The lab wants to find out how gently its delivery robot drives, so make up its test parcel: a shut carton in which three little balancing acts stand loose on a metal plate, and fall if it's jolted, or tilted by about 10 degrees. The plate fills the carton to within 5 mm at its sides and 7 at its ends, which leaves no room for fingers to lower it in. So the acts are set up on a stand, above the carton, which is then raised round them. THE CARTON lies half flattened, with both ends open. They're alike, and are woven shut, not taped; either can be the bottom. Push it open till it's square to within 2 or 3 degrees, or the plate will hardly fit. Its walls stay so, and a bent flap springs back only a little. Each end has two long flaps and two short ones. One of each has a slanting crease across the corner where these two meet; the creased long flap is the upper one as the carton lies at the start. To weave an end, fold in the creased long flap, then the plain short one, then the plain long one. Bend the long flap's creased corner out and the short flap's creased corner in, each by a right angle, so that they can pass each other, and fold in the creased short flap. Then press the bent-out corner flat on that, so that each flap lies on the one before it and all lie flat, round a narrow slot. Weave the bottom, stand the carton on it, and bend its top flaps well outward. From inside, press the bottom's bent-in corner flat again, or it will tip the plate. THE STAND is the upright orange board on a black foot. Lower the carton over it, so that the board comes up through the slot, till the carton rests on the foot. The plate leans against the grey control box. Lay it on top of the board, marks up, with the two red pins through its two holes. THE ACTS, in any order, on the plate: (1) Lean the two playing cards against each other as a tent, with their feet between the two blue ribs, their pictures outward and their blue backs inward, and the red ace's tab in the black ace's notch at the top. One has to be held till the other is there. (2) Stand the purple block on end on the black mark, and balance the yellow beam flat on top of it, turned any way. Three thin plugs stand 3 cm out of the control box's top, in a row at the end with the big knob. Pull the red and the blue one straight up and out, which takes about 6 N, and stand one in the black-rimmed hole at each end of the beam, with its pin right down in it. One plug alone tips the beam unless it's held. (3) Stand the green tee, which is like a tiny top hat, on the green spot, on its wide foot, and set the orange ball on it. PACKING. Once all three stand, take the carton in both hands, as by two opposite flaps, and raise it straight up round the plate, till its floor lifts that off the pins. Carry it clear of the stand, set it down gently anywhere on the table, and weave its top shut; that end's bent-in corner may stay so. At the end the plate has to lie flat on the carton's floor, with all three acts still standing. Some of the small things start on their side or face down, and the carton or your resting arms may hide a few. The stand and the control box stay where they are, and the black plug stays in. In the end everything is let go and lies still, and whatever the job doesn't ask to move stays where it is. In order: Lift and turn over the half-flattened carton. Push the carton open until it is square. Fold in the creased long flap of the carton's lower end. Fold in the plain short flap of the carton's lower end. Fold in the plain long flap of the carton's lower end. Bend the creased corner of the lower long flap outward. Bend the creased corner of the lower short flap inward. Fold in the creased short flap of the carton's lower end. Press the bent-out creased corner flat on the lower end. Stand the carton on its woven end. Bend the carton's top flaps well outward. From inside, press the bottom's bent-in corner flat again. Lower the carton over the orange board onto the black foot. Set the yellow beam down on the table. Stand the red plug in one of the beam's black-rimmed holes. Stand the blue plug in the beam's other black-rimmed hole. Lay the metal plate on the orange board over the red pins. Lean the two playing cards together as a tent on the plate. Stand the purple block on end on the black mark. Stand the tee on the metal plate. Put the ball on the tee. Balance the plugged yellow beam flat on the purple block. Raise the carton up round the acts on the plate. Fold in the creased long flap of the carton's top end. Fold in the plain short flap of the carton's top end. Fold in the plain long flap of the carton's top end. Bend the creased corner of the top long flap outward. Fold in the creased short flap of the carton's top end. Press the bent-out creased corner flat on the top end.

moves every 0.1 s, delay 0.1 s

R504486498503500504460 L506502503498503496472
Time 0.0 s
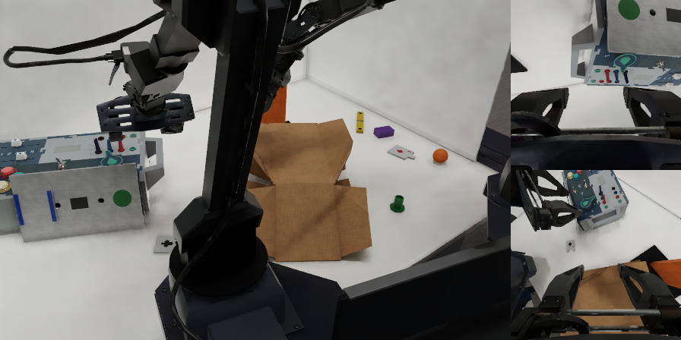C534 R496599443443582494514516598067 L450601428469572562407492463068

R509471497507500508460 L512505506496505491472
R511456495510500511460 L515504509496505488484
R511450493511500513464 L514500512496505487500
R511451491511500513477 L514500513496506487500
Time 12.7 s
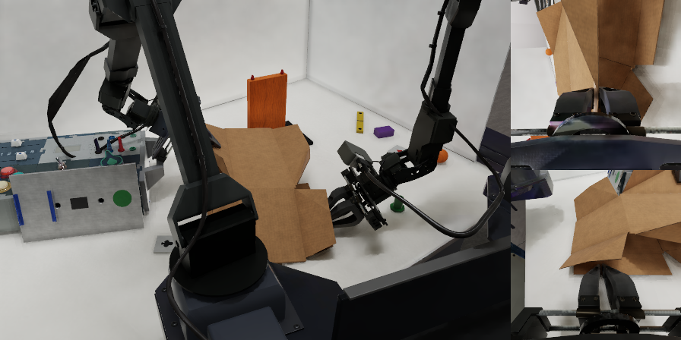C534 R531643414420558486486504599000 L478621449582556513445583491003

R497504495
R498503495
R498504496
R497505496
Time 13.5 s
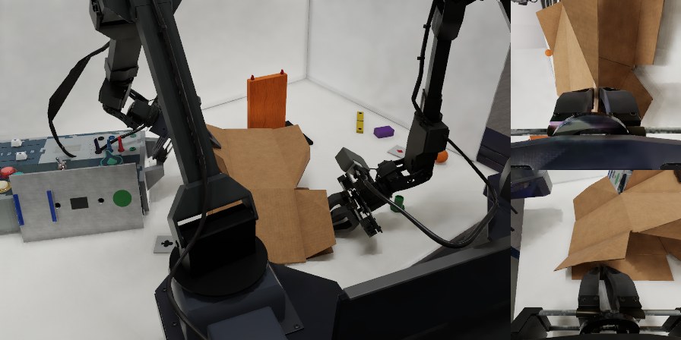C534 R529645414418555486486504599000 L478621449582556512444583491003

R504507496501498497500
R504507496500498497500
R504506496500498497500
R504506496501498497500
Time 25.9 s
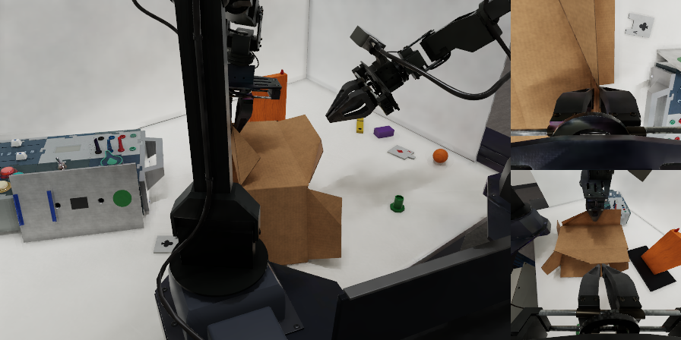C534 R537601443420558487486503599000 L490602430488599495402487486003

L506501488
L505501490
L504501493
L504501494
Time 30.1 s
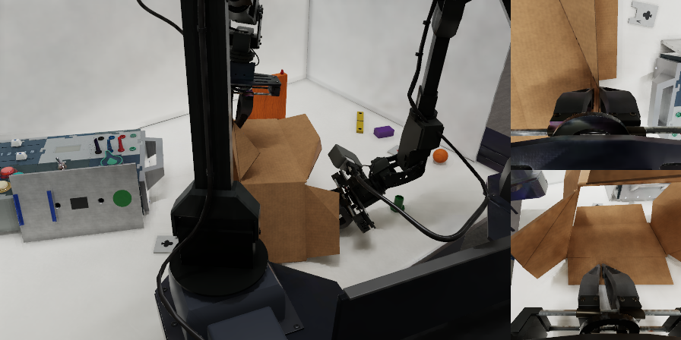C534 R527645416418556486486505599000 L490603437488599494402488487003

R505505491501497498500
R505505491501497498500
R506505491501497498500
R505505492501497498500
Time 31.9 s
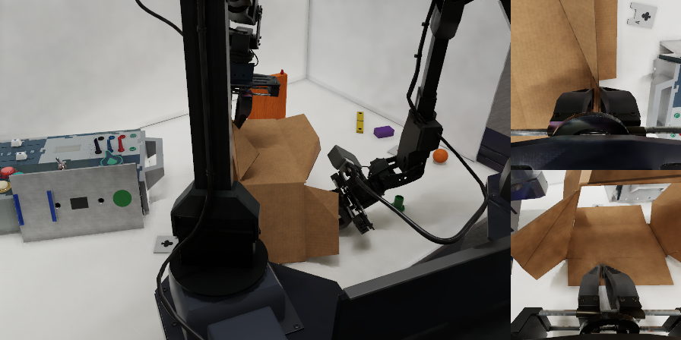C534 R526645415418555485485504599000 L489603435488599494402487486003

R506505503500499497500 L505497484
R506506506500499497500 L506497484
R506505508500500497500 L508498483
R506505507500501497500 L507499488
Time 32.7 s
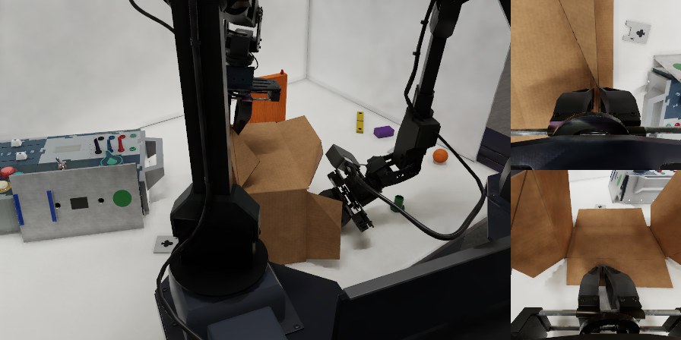C534 R526645416418555482481503598000 L489601427488599495402487485003

R506505511500502497500 L508501490
R507505511500503497500 L508502490
R506505509500503497500 L508502493
R507505507500502497500 L508502496
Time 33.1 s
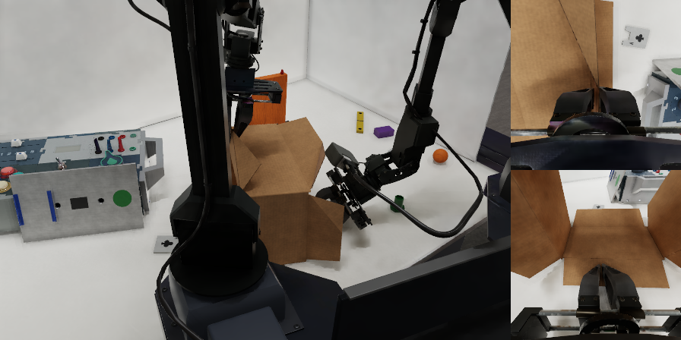C534 R525645418418555482481503598000 L490601424488599495402487485003

R507505506500502497500 L507502497
R507505507500502497500 L507502498
R506505507500502497500 L507502498
R507505506500502497500 L507502498
R507505506500502497500 L506502498
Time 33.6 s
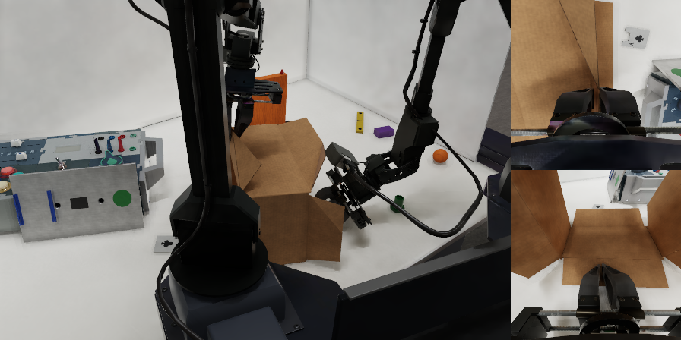C534 R525645418418555482481503598000 L490601424487599495402487485003

R507505506500502497500 L506502498
R507505506500502497500 L506502498
R507505506500502497500 L505502498
R507505506500502497500 L505502499
R507505506500502497500 L505502499
R507505506500502497500 L505502499
R507505506500502497500 L505502499
R507505506500502497500 L505502499
R507505506500503497500 L505502499
R507505506500503497500 L505502499
R507505506500502497500 L505502499
R507505505500502497500 L505502499
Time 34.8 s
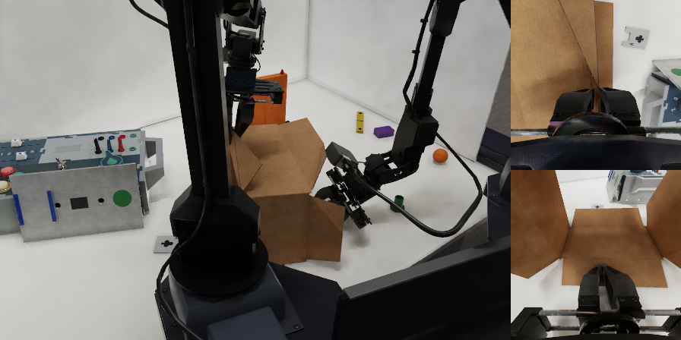C534 R525645418418555483482503598000 L490601424487599495402487485003

R507505505500502497500 L505502499
R507505505500502497500 L504502495
R507505505500502497500 L504502491
R507505505500502497500 L504501488
R507505505500502497500 L503501488
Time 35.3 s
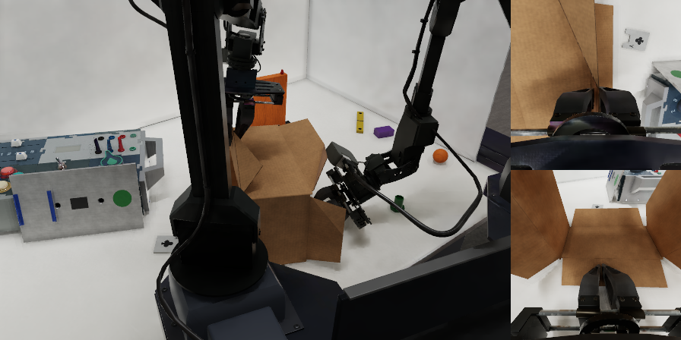C534 R525645418418555483482503598000 L490601422487599495402487485003

R507505505500502497500 L502501492
R507505505500502497500 L502501496
R520499500500502497500 L502501498
R534494495500501497500 L501501499
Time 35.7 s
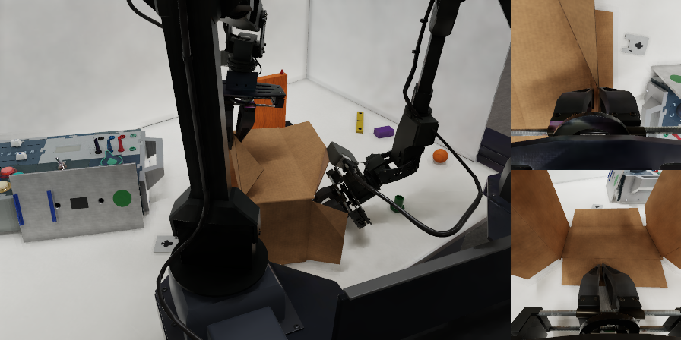C534 R526645418418555483482503598000 L491601420488599495402487485003

R540490491 L501501498
R537480494
R532469499501500501500
R526471502
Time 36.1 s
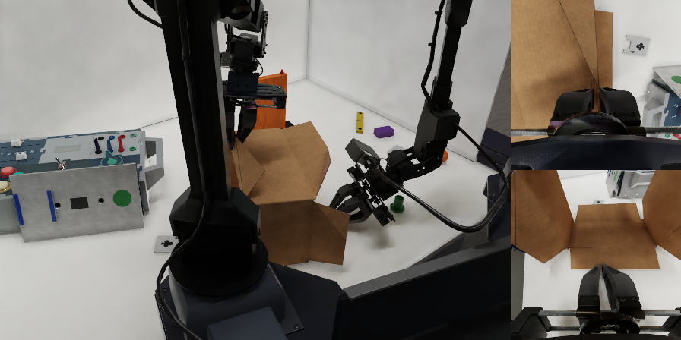C534 R537641418420558485484504599000 L491601420488599495402487486003

R518470507
R513467512
R509467516
R509467516
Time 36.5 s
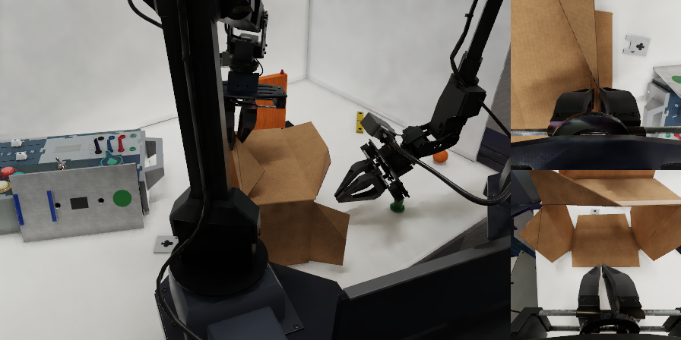C534 R541630422419557486485503599000 L491601420488599495402488486003

R508466515
R507468515
R500466515502497500500
R496465514502497500500
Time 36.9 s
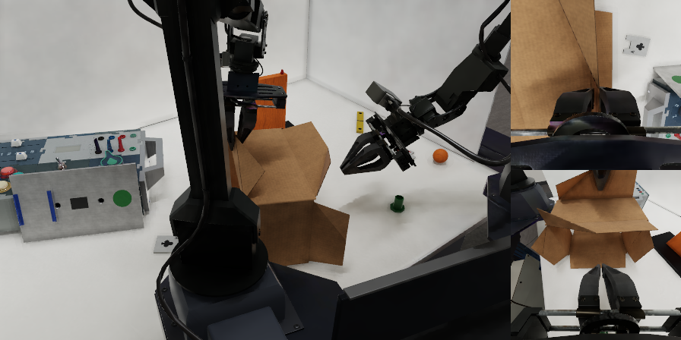C534 R543619428419557485486505599000 L491601419488599495402488486003

R494466513502497501500
R497478509503498501500
R496482506503498500500
R495483505
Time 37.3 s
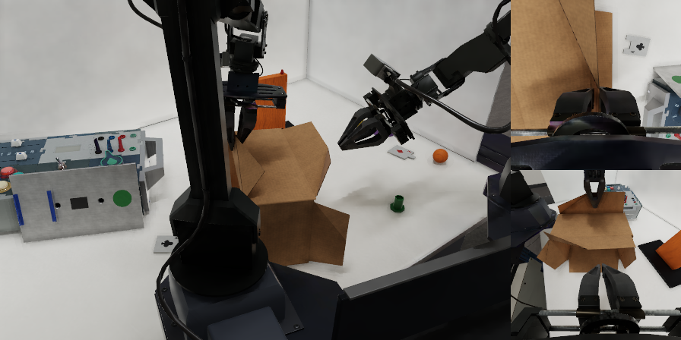C534 R542609432419557484484505599000 L491601419488599495402488486003

R494482505
R495484504
R496486504
R496488503
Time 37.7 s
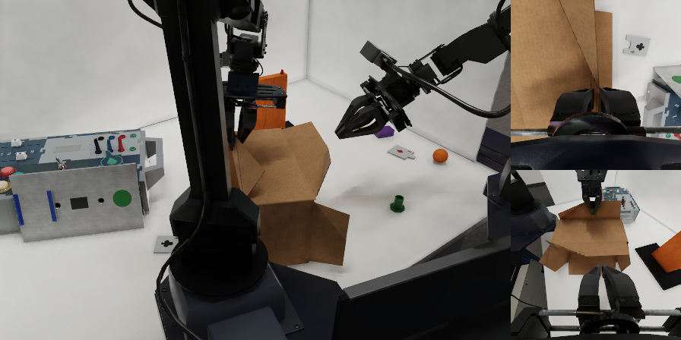C534 R540604434420558484484504599000 L491601419488599495402488486003

R496489503
R496490503
R496490503
R497491503
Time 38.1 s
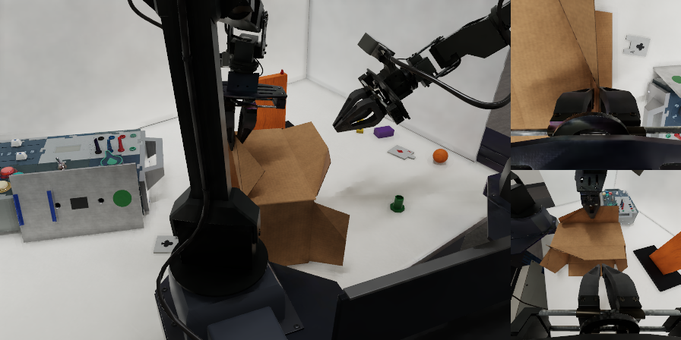C534 R539601435420558484484504599000 L491601419488599495402488486003

R498494502
R499495501
R499496501
R499496501
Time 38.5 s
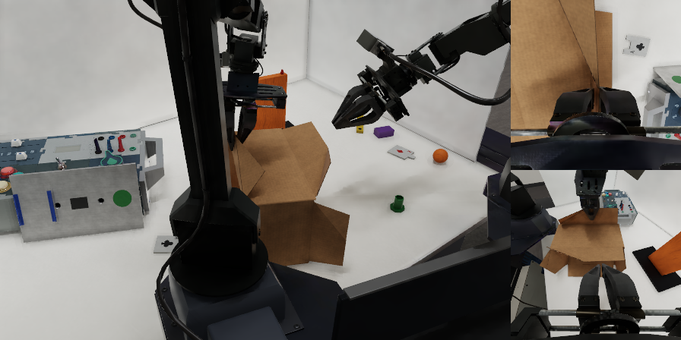C534 R539600435420558484483504599000 L491601419488599495402488486003

R499496501
R499497501
R499498500
hold
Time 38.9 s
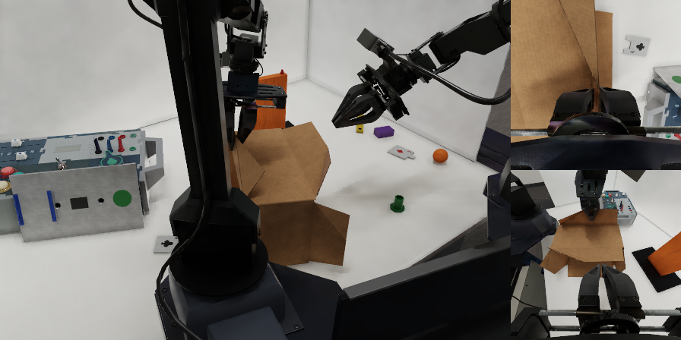C534 R538599435420558485483503599000 L491601419488599495402488486003

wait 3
R487503497
R475507493
R467511488
R465512488
R483522493
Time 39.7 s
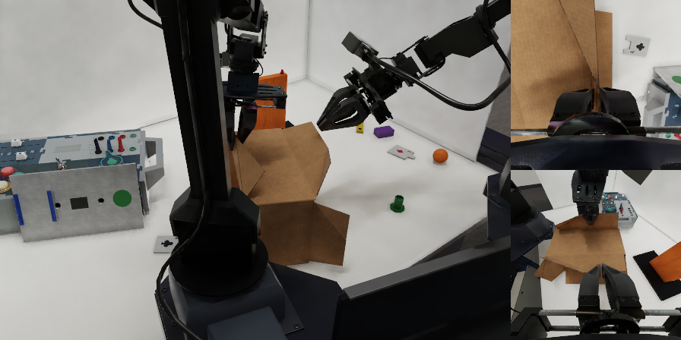C534 R530601434419557485484503599000 L491601419488599495402488486003

R502533498
R508527500
R503530498497501499500
R496537496
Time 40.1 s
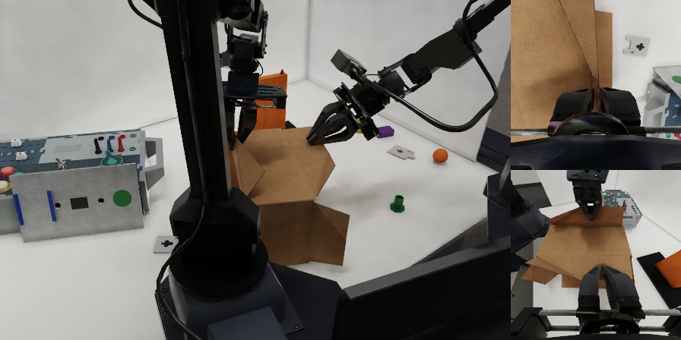C534 R527609433419556485483501598000 L491601419488599495402488486003

R498530495
R488524493
R477523490
R481517490
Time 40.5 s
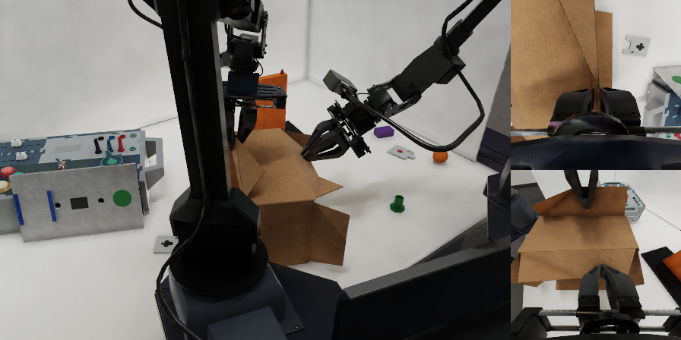C534 R524618434419557486485503599000 L491601419488599495402488486003

R490508492
R498503494
R510505505
R521507515
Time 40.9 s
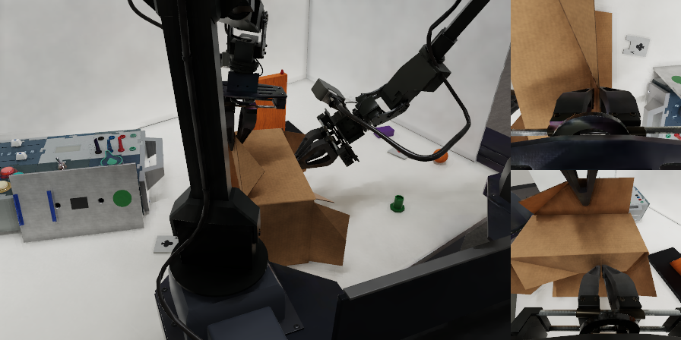C534 R520621433419557485485504599000 L491601419488599494402487486003

R529510522
R533513526
R532514525
R529513523
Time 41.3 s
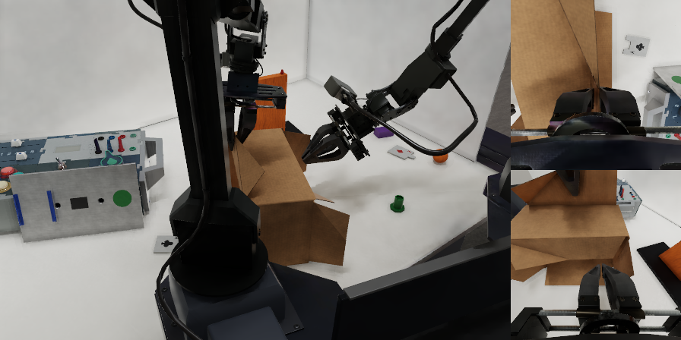C534 R528623442419556485484503599000 L491601419488599494402487486003

R520513526
R510512530
R503510531
R492508531
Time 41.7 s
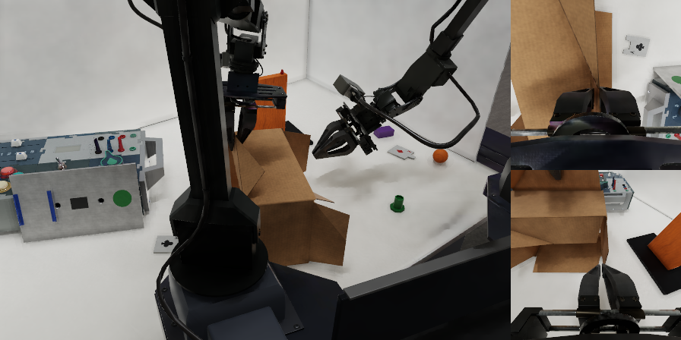C534 R533627453419557485484503599000 L491601419488599494402487486003

R483506529
R474502515
R468499503
R481498482
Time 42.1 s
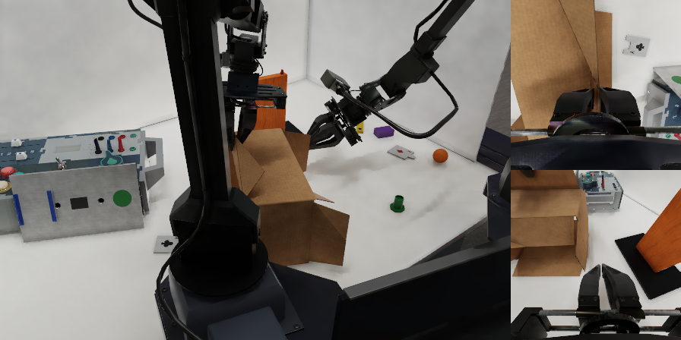C534 R527629464419557486485503599000 L491601419488599494402487486003

R495498468
R505499462
R508498461
R500497461
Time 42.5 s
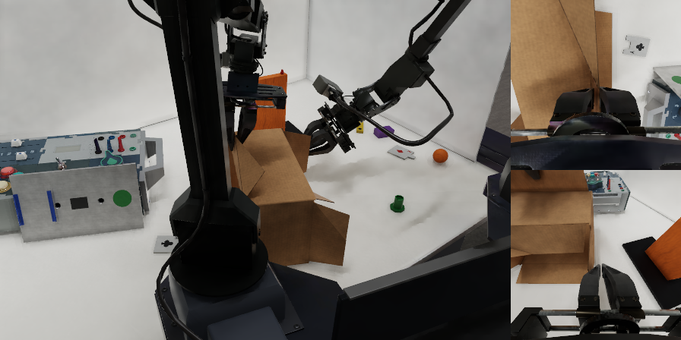C534 R524629456419557485485504599000 L491601419488599494402487486003

R492497461
R482498465
R477498469
R484498479
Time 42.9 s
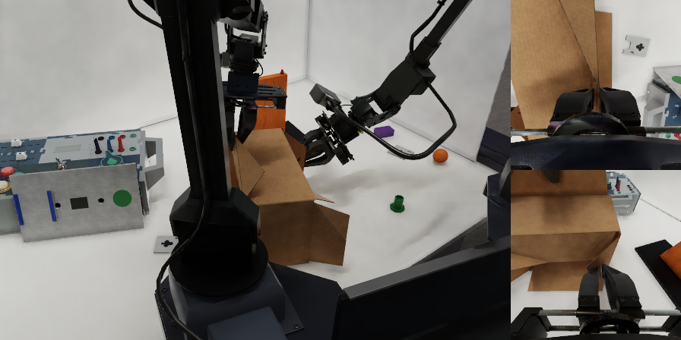C534 R520629445419557486485504599000 L491601419488599494402487486003

R491498487
R511502493 L501497496503501500498
R527505497 L502494491506500501498
R540508500 L503491488509500501498
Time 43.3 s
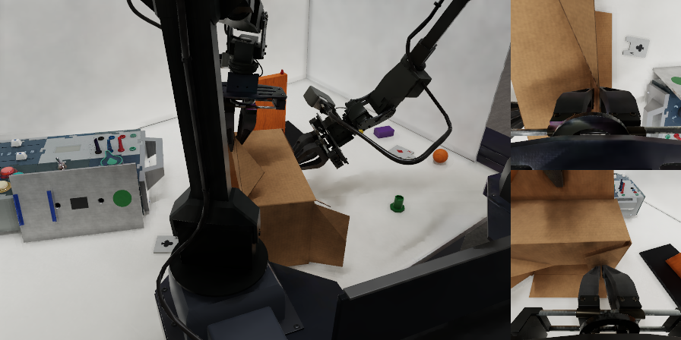C534 R519629442419557485484503599000 L491601418488599495402488486003

R534505503 L503493491507501501498
R529511501 L503492491508501501498
R529520498 L503491489510500502498
R530525498 L503489488510501502498
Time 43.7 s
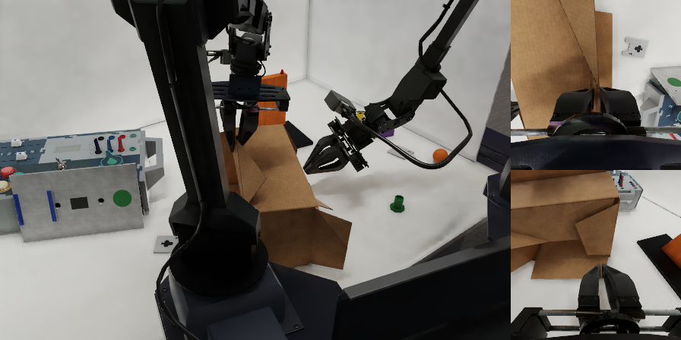C534 R529633444419557485483502599000 L492598414487599504402487485003

R522527498499501499500 L502493493507501501498
R513526495 L501497498503500500498
R507517492
R506508493
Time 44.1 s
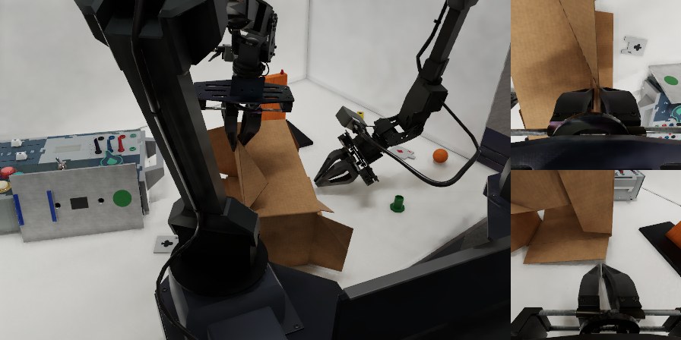C534 R535641446419557486485502599000 L493596411486598511402488485003

R496503492
R487502490
R480501488
R478501487
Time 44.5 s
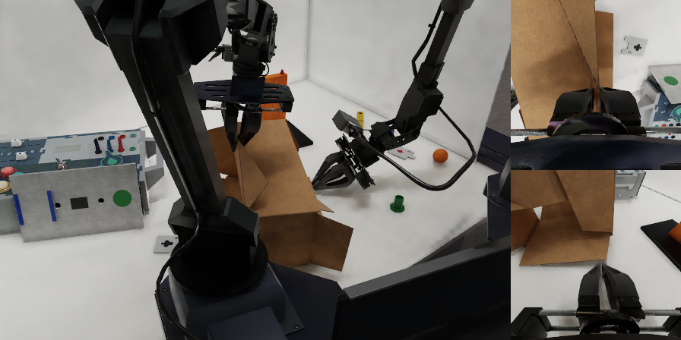C534 R532642445419557487485502599000 L493596411486598511402488484003

R487501490
R495501493
R493493488 L499503506497501500498
R490486482 L498506512494501499498
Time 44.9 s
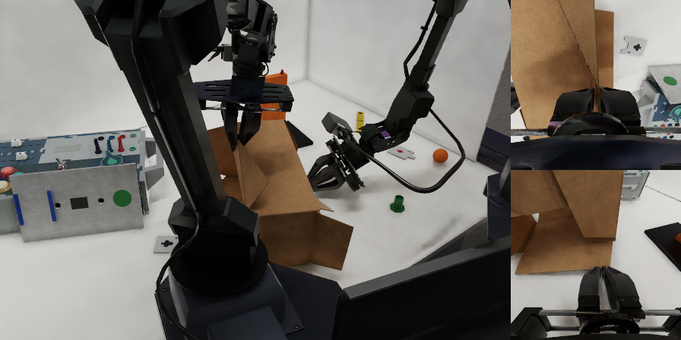C534 R528643444419558487486503599000 L492596411485598511402487484003

R485480476 L497508516492501498498
R484479472500497501500 L498508516491500498498
R486484474 L499507515491500498498
R488489477 L498506513492500498498
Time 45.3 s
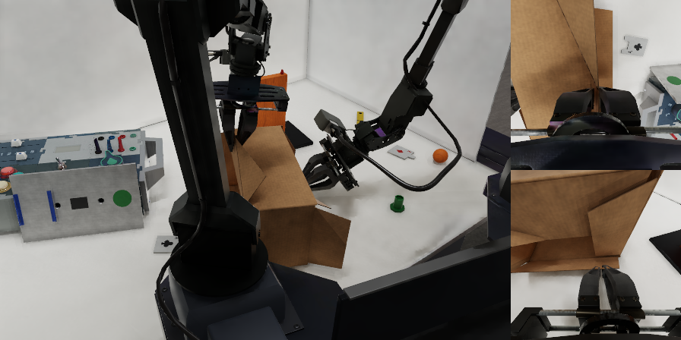C534 R523639438420558486485503599000 L491600416486599501402487486003

R490492481 L498504511494500498498
R492492487 L498501508497499498498
R492492488 L500500504
R492491488500498502500
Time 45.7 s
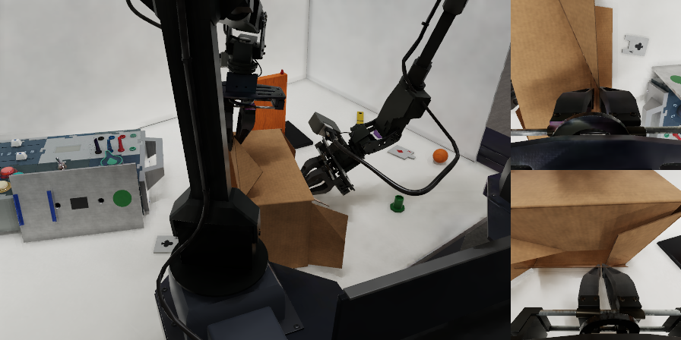C534 R521638434420559486486504599000 L491601419488599495402487486003

R490490487500497503500
R490490485501497503500
R490490485501497502500
R489490484501497502500
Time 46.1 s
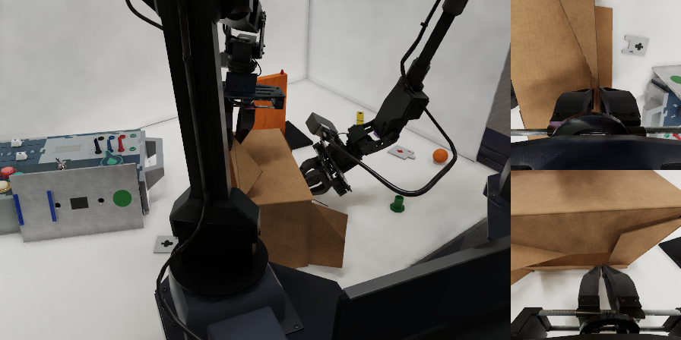C534 R519638433420559486487505599000 L491601419488599495402487486003

R491491486501497502500
R494491489501497503500
R495491490501496503500
R496492491501497502500
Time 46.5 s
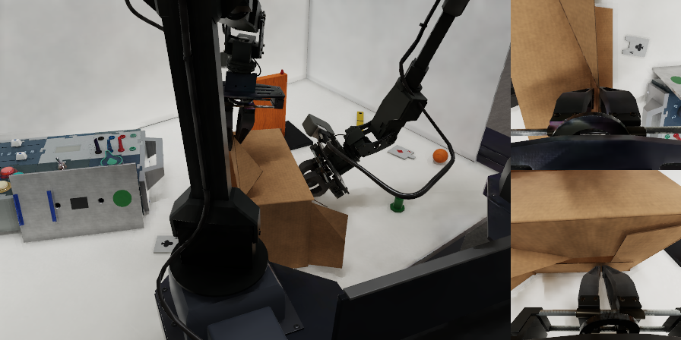C534 R518638431420559487487505599000 L491601419488599494402488486003

R496491491501497503500
R496491491501497503500
R496492492500497502500
R498494493
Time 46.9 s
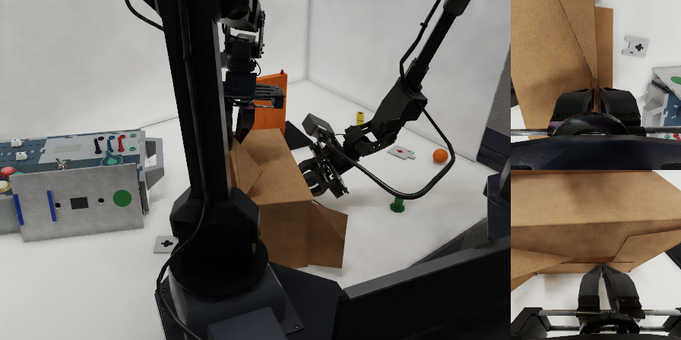C534 R517637430420558486486504599000 L490601419489599494402488486003

R498496495 L502500501
R498497495
R499497496 L502500501
R499497497 L502500501
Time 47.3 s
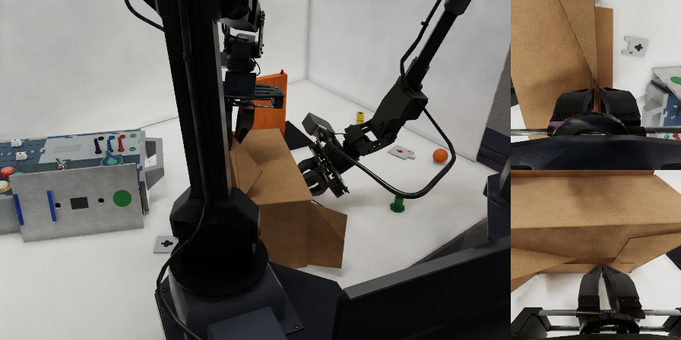C534 R517636430420558485485504599000 L490601419489599494402488486003

R499498496
R499498498 L502501500
R499499497 L502501500
R499499498 L502501500
R499499497 L502501500
R499499497 L502501500
R499499497 L502501500
R499499498 L502501500
R499499498 L502500501
R499499498 L502501500
R499499498 L502501500
R499499498 L502501500
R511499489 L502501500
R523498479 L502501500
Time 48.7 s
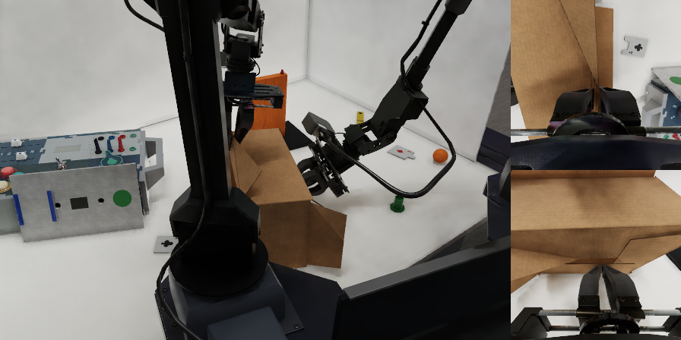C534 R517636429420558485484504599000 L490601419489599494402488486003

R523500481 L502500501
R528505486
R531507490500503497500
R531508489500503497500
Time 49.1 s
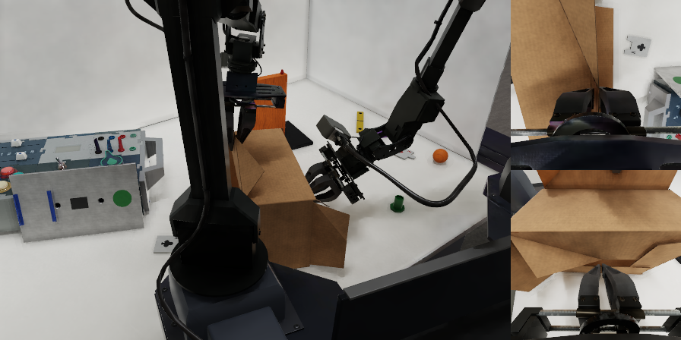C534 R522633420418555483481503598000 L491601420490599494402489486003

R523508495500503497500
R521509498500503497500
R520509499500503496500
R520509498500502496500
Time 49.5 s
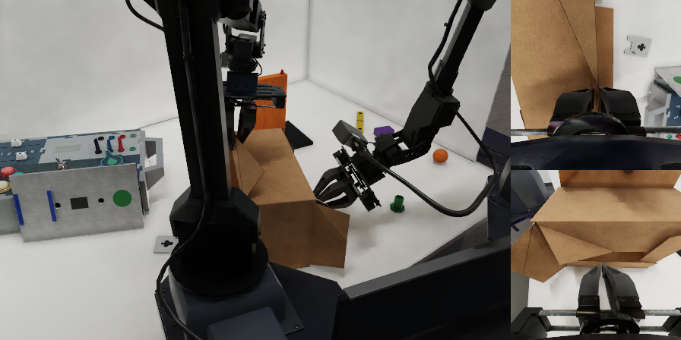C534 R528633416418554483482502598000 L491601420489599494402489486003

R519509499500502496500
R518509501499503496500
R517509501499503496500
R516509500500502496500
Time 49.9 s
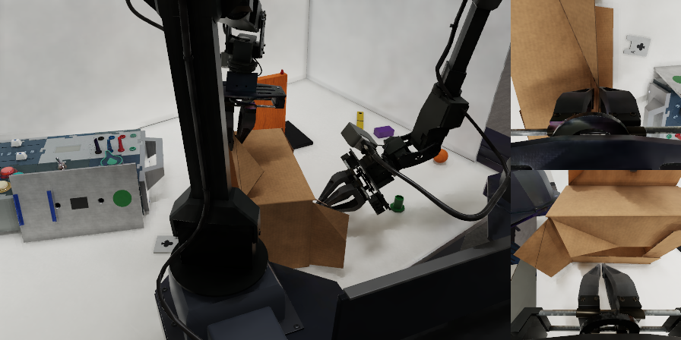C534 R531632413418554483482503598000 L491601420489599494402488486003

R516510500500502496500
R515509501500502496500
R514509504500502496500
R512509506500502496500
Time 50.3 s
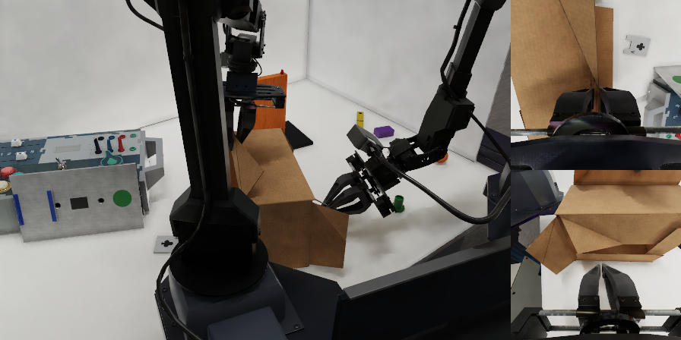C534 R533632412418554483482503598000 L491601420489599494402488486003

R511510506500502496500
R510510507500503496500
R510510507500503496500
R511511506500502496500
